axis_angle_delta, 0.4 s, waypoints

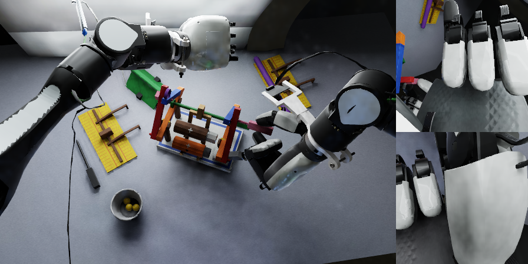R 418 -93 162, 75 20 -63, 66 -27 70, 12, tips 23 92 79, 27 57 84, 23 74 8, 40 72 -2, 58 70 -13. L 592 22 181, 20 0 -98, 17 -99 3, 91, tips 30 -133 70, 34 -18 82, 15 -76 6, 30 -74 -6, 46 -72 -18. Camera 166 40 744, 40 -2 -92, -6 -100 0

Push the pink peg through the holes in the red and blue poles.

right position: 0.3 0.9 0.0; rotation: 0.07 -0.76 -0.65 0.2; gripper: 0.0; thumb: 0.0 0.0 0.0
left position: 0.0 0.0 0.0; rotation: -0.37 0.86 -0.35 0.1; gripper: 9.6; index: 0.0 0.0 0.0; middle: 0.0 0.0 0.0
